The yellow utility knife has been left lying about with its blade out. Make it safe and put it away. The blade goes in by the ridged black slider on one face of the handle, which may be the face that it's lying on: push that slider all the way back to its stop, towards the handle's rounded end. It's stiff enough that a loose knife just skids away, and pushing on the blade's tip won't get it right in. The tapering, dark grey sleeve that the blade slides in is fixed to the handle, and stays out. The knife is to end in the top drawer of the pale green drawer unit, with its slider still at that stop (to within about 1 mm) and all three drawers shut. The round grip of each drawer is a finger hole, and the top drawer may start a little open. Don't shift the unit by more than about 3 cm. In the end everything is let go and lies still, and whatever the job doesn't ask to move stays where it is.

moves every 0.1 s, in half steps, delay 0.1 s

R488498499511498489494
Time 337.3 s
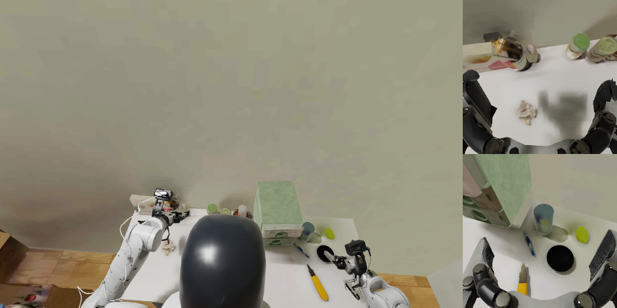C546 R610742353469528591595501532121e587752236 L444734391518559579598498479120e390745292

R473496497521498477494
R466494498525498475491
R464492500527498475494e434528504
R464488500527498475491e461502474
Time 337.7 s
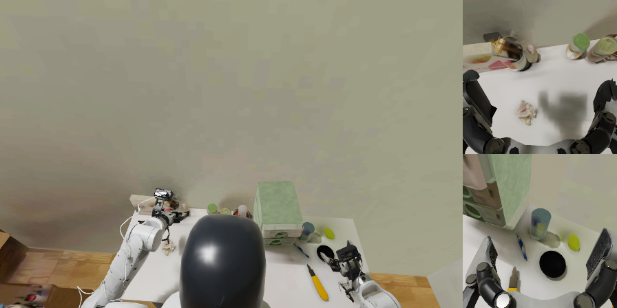C546 R605741353472518594592477531111e577756236 L444734391518559579598498479120e390745292

R463496494523496475494
R463502494521494475491
R463500496523496475494e465498478
R463498494523496473491e471492473
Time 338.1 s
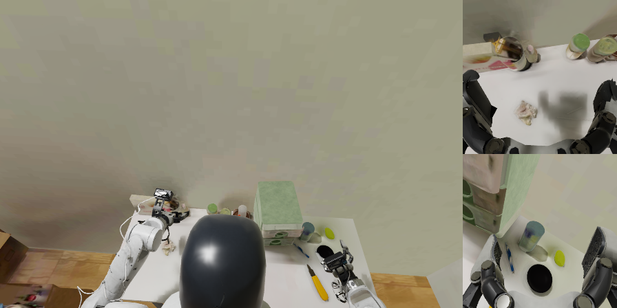C546 R599740353473506596585454527101e570756232 L444734391518559579598498479120e390745292

R461500495523496475494
R463500496523496475492
R463500496523496475494e511468456
R463500494523496475491e517468460
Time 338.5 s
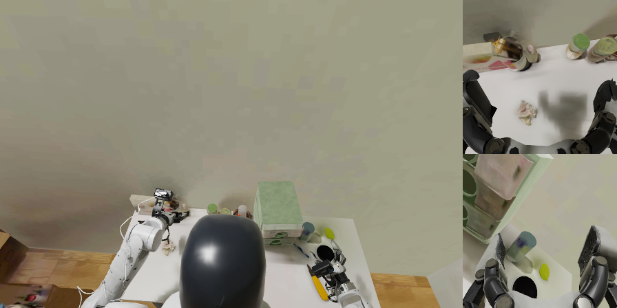C546 R593738353472492596573434516091e566754227 L444734391518559579598498479120e390745292

R459508493521494473494
R463504494521496473492
R465502496521496475494
R465502496523496475491
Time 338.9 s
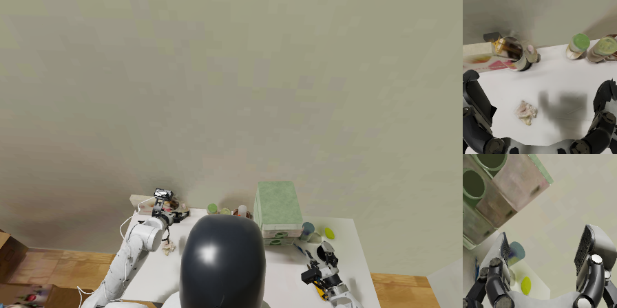C546 R585738352466482592555416504080e567751223 L444734391518559579598498479120e390745292

R465502496523496475494
R465500496523496475491
R466498498523496475494
R466498498523496475491
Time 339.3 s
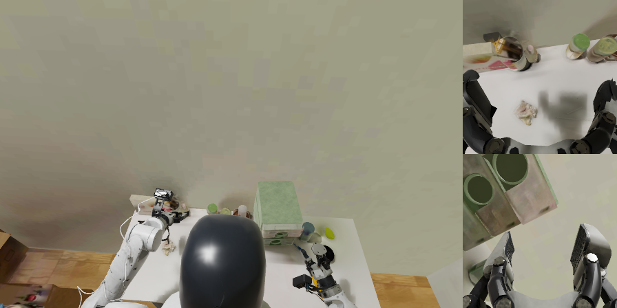C546 R579738351460474588539408491071e567752224 L444734391518559579598498479120e390745292

R468498498525498473494
R468498498525498473491
R468498498523496475494
R480498498512498486500
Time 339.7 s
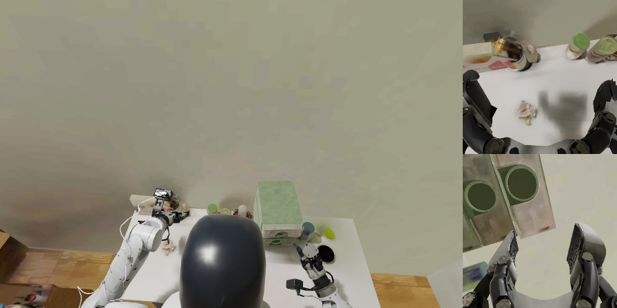C546 R572737350452468582520406474061e566753226 L444734391518559579598498479120e390745292

R484498500511498489494
R480498498516498484494
R480498498516498484500
R488500499507498491500e508500503
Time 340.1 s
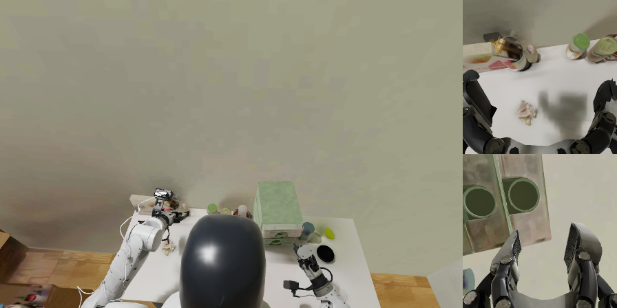C546 R569736350448465578510407465055e566755228 L444734391518559579598498479120e390745292

R490500499505498493495e508500501
R488500499509498491495
R484500500511498489500
R484498500511498489500
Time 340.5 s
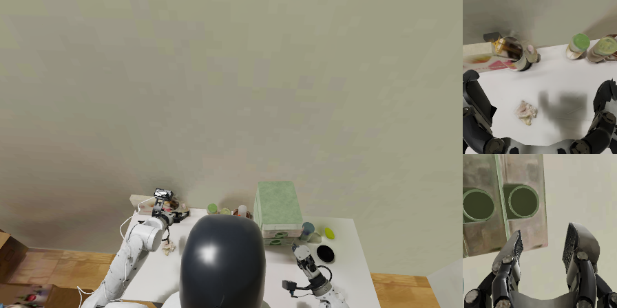C546 R566736350444464575504409459051e567755229 L444734391518559579598498479120e390745292

R486498500509498491500
R492500499505500495500
hold
hold
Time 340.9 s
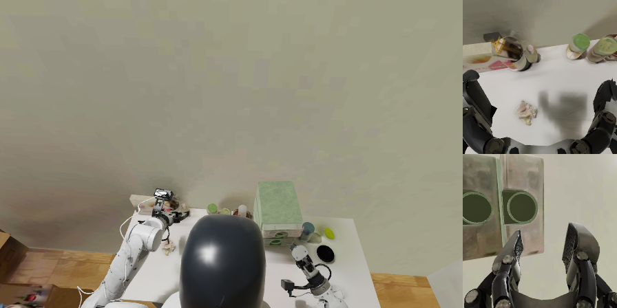C546 R565735350443463573501410456051e566756231 L444734391518559579598498479120e390745292

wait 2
R485490524
R469480548500498500500
R474478535
R477478527
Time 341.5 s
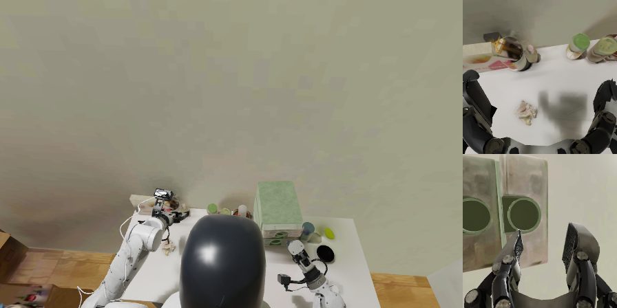C546 R561733356442463573502410456051e567758234 L444734391518559579598498479120e390745292

R476480533
R475478531
R481482524
R482486522
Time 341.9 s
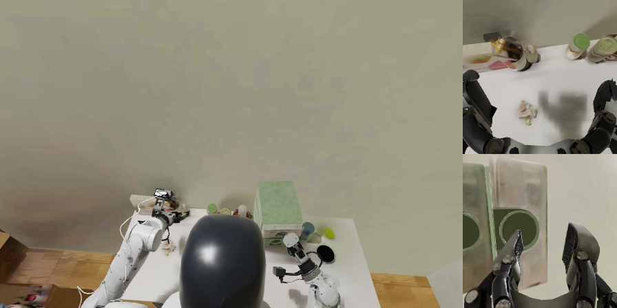C546 R557731362442464573502410456051e567760238 L444734391518559579598498479120e390745292

R482486520e512504517
R489478511e515500508
R492474501
R497480478
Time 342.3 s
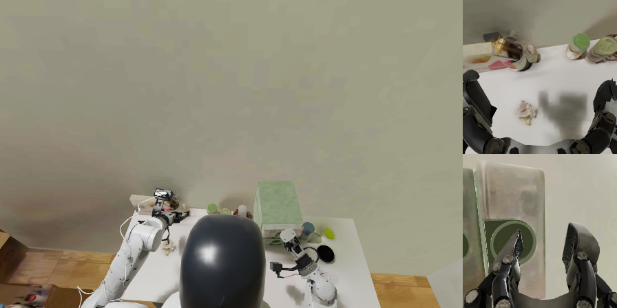C546 R554727364442464573502410457051e568760238 L444734391518559579598498479120e390745292

R501490460502498500500
R505494441504496502500
R504494431504496504500
R503494453
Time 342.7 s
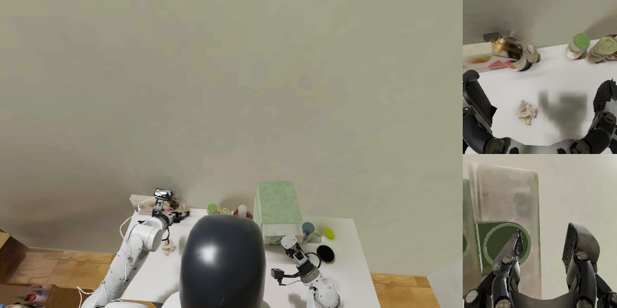C546 R554727354441462571504411455051e567757232 L444734391518559579598498479120e390745292

R502494451504498502500
R502492435506496501500
R502492451e499472460
R504494465e502474468
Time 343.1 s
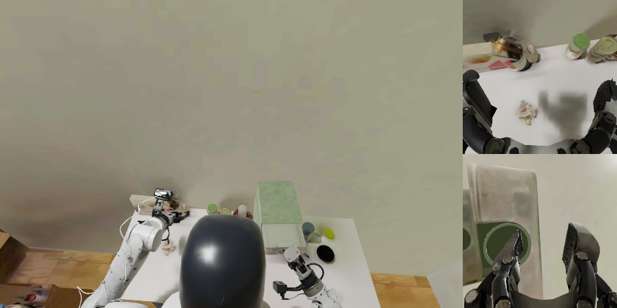C546 R555727343440460569506411454051e564752223 L444734391518559579598498479120e390745292

R503492461
R507502471
R510512485
R524522479
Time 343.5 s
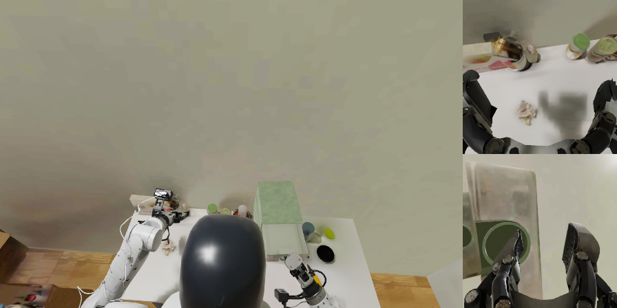C546 R555727338440459568506412453051e564748219 L444734391518559579598498479120e390745292

R532524468
R523518477
R518516482
R520514480
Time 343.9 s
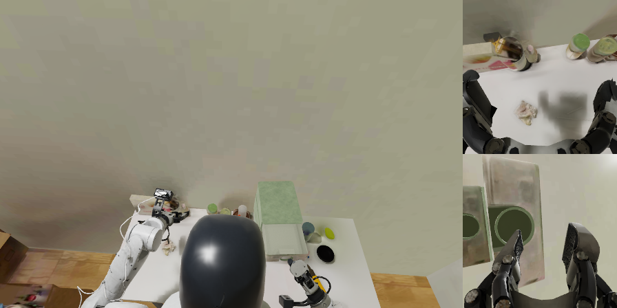C546 R560731333440459568506412452051e564746217 L444734391518559579598498479120e390745292

R520514482
R516512484
R512510486
R511508489e517486490
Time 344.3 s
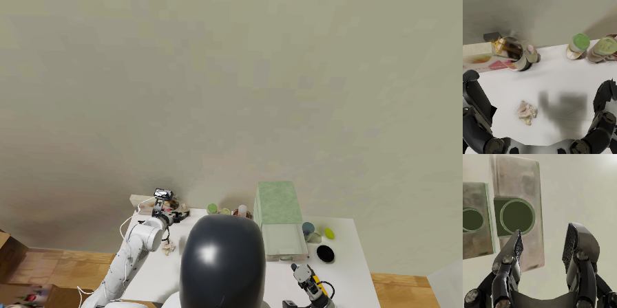C546 R563733330440459569506412453051e565744215 L444734391518559579598498479120e390745292

R511506491e519486490
R509508491
R509506491
R507506493
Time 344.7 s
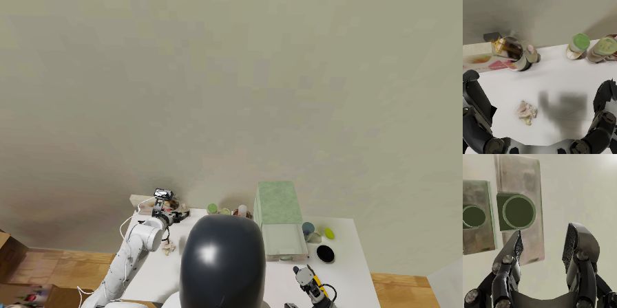C546 R565734328440459569506412453051e567742214 L444734391518559579598498479120e390745292

R504504496
Re512492497
Re512492497
hold
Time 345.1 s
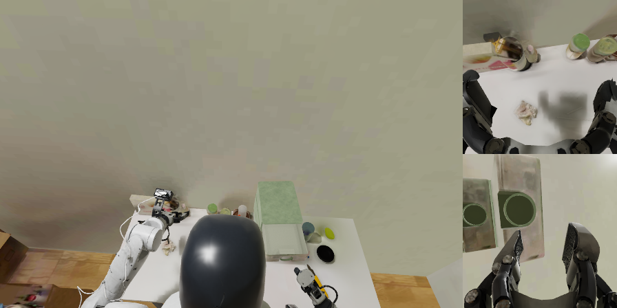C546 R565735327440459569505412453051e568741213 L444734391518559579598498479120e390745292

hold
hold
R520516500487506508500 L514490500511510505493
R538534500471510513500 L530478498523522511493
R548544496465512514500 L536478496526526513490e471484475
